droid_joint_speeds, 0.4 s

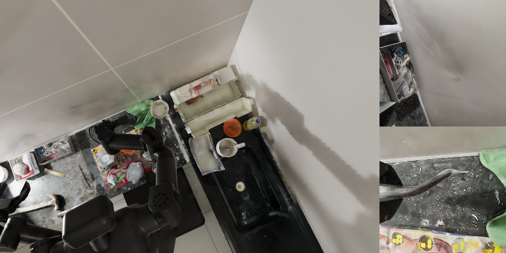R joints -55 -12 80 -76 -172 -54 -46, 500 8 66, 20 19 -96, -98 -3 -21, 17. L joints 4 7 48 -130 -31 48 -90, 375 452 292, 77 -27 -58, -34 -94 -1, 103. Camera 134 -370 1490, 13 -5 -99, -39 -92 0

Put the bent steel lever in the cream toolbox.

[-0.02, -0.59, 0.00, -0.52, 0.40, 0.65, -0.57, 1.00, 0.00, 0.00, 0.00, 0.00, 0.00, 0.00, 0.00, 0.00]
